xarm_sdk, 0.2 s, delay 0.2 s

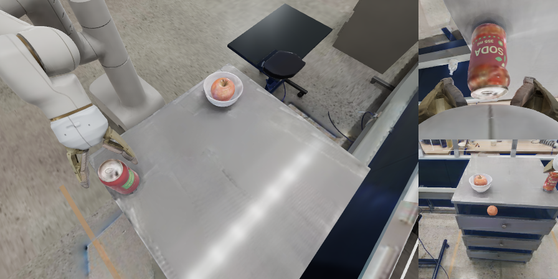R 718 -364 106, 61 -21 -77, 32 95 0, 99. Camera 975 -321 545, -30 35 -89, 75 67 1
arm.set_servo_cartesian([717.8, -364.1, 106.2, -179.9, 40.1, 161.3])
arm.set_gripper_position(493)

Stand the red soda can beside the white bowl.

arm.set_servo_cartesian([724.1, -365.5, 88.5, -179.9, 39.8, 161.3])
arm.set_gripper_position(463)
